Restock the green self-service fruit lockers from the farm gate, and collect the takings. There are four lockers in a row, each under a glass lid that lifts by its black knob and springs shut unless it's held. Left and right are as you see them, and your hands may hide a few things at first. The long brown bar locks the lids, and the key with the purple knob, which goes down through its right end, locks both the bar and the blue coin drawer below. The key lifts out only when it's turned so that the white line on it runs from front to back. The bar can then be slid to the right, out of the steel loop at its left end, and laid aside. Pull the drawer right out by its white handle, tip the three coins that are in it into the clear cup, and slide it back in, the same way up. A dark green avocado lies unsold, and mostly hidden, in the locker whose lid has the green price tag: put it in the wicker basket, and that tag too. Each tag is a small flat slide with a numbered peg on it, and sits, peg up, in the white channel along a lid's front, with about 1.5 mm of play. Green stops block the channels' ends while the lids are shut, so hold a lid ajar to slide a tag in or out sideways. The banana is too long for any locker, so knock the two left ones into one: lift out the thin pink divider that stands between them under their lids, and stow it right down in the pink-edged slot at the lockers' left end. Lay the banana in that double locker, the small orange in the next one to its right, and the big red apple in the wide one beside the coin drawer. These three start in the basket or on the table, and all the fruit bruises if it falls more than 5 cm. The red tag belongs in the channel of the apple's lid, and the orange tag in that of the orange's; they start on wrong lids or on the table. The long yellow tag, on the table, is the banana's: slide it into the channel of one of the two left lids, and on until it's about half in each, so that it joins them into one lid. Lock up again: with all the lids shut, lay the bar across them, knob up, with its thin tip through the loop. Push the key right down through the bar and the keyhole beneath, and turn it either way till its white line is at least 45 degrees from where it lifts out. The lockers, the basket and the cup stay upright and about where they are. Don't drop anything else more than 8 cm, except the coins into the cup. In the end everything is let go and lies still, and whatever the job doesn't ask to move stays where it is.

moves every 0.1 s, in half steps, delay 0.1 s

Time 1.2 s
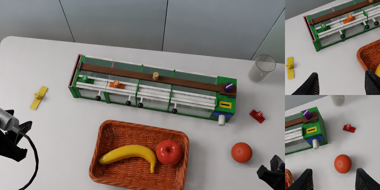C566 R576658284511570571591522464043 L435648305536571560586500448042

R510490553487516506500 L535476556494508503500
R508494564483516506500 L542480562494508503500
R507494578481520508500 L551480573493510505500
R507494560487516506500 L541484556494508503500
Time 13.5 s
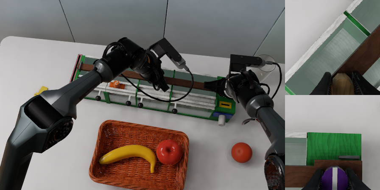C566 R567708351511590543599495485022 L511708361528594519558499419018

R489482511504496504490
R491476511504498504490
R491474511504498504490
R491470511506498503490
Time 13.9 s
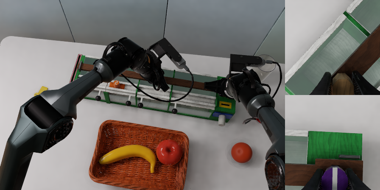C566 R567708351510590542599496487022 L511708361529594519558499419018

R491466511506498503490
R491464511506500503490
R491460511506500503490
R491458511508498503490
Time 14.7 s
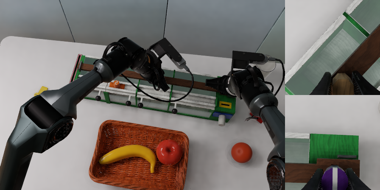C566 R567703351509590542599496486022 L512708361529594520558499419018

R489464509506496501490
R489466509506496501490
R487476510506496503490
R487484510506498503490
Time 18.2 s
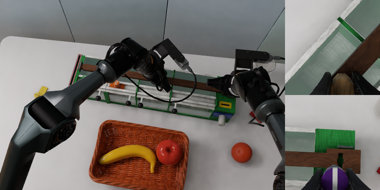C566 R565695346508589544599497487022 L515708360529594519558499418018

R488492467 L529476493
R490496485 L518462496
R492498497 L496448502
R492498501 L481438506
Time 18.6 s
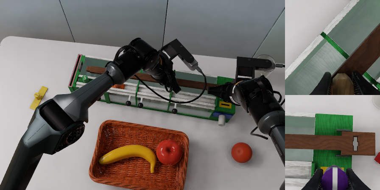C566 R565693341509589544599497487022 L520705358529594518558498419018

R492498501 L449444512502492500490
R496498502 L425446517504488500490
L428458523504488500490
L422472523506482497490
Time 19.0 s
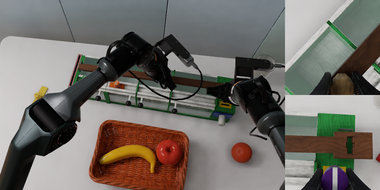C566 R564693340508589544599497487022 L514699357528595517560497420018

L416484518506480497490
L407488515506476499490
L428486519506480499490
L426484519506478499490
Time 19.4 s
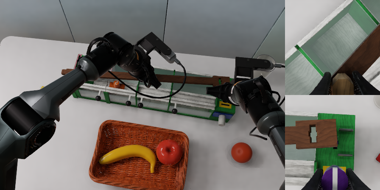C566 R564693340508589544599497487022 L502698357526595519567497426018

L419484516506476499490
L407486513506474499490
L421486517506478499490
L420486518508478499490
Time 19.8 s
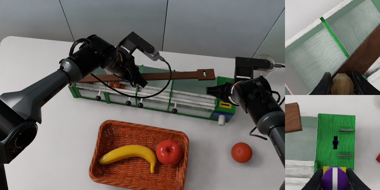C566 R564693341508589544599497487022 L490698357523595522575497434018

L415488516506476499490
L405488513506474499490
L421488515506480499490
L419488514506480499490
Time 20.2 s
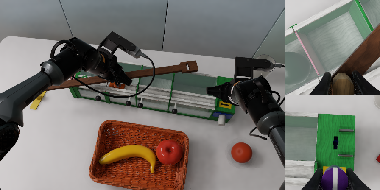C566 R564693341508589544599497487022 L478697357521595525582497443018

L415488512506478499490
L407490511506474501490
L423490513506478501490
L421490513506478501490
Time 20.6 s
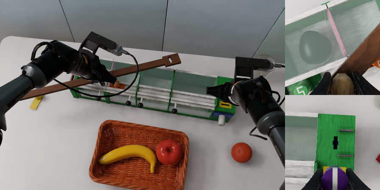C566 R564693341508589544599497487022 L464697357517595528589497454018

L415490512506478501490
L402490510506476501490
L421490509504480502490
L419490510504480502490
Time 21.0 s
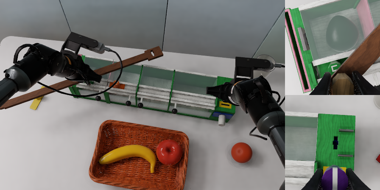C566 R564693341508589544599497487022 L452697357514595529593497464018

L415492510504478502490
L402492508504474502490
L420492507506480501490
R501502510 L420492507506480501490
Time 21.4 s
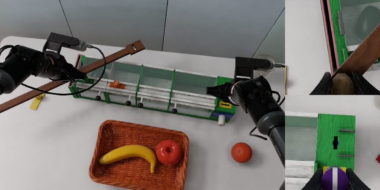C566 R564693341508589544599497487022 L441697357511595530596497474018

R502506520 L414492508506478501490
R503508526 L402492508504476502490
R502512520 L420492505504480502490
R505520528 L422500505504482504490
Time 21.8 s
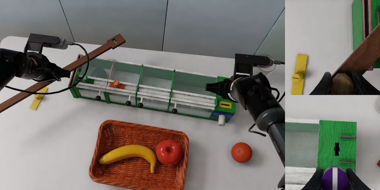C566 R564693344508589545599498487022 L427698357506595532599498487018

R507528539 L420508503504482502490
R508534547 L408514505504478502490
R506528534 L430508504504484502490
R502522520 L436518506504486502490
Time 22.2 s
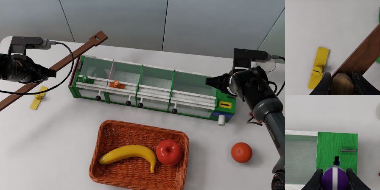C566 R565696350508589545599497487022 L417700356503595532600498496018

R502520514 L438532505504486504490
R501520512 L428546504502484504490
R503518510 L440540503502486502490
R502512504 L438544503500486502490
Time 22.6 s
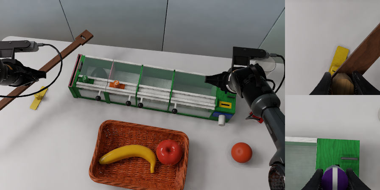C566 R565699352508589545599497487022 L408705356501594534600498504018

R502508502 L436550504502486504490
R500506500 L428558502502484504490
R500506500 L442548501502488504490
R500506500 L452546502500490502490
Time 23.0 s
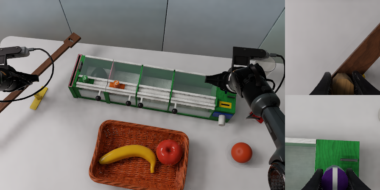C566 R565699352508589545599497487022 L399714356498594533599497513018

R500506500 L460542503502492502490
R500506500 L462542502502494504490
L466538502
L470532502500496504490
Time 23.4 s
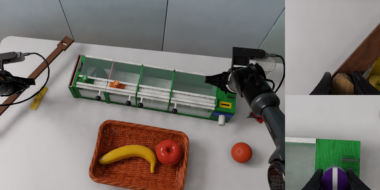C566 R565700352508589544599497487022 L394722356496594533598498518018

L476522503
L482518502
L486516502
L486518502
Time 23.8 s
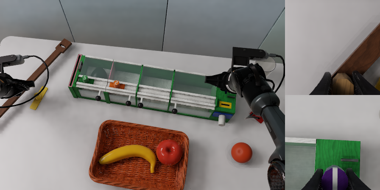C566 R565700352508589544599497487022 L392725356496594533598498519018

L486520500
L486520500
L488516499
L488510499
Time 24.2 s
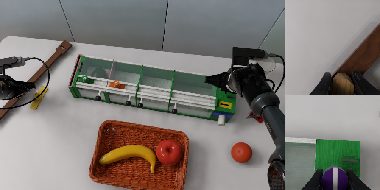C566 R565700352508589544599497487022 L392728356495594533598498519018

L488506501
L488502501
L488502501
L488500501
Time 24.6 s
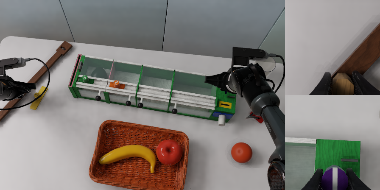C566 R565700352508589544599497487022 L392728356495594533598498519018

L488500501
L490500501
L494500501
hold
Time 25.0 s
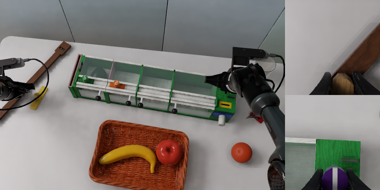C566 R565700352508589544599497487022 L391729356495594533598499519018

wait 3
R500502500502500498490 L500502500
L500504500
R500506500 L500510500
R500508498 L502514500
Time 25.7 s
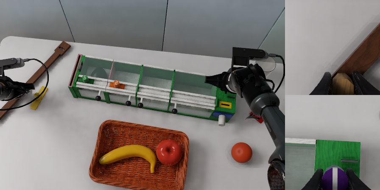C566 R566700353508589545599497488022 L391729356494594534598499519018

R500510498 L502514498
R500512498 L502512498
R500510496 L502508496
R500510496 L502504496
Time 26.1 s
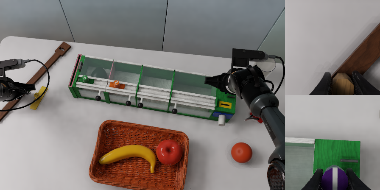C566 R566701353509589545599497487022 L391731356494594534598499519018

R497512494 L502504496
R497514492 L502504496
R497516490 L502504496
R495518489 L502504496
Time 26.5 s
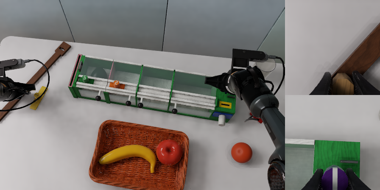C566 R566701353509588546599497487022 L391731356494594534598499519018

R494520487496496498490 L502504496
R494522487496494498490 L502504496
R494522487494484499490 L502504496
R494524487494474499490 L502502496
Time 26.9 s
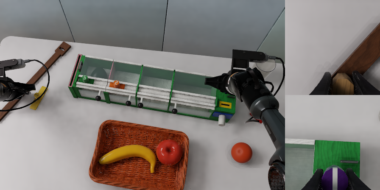C566 R566701353508588548599496490022 L391731356494594534598499519018

R493524489494462499490 L502502498
R500500500500500500490 L500500500
R500500500500500500490
R502502498500506500490
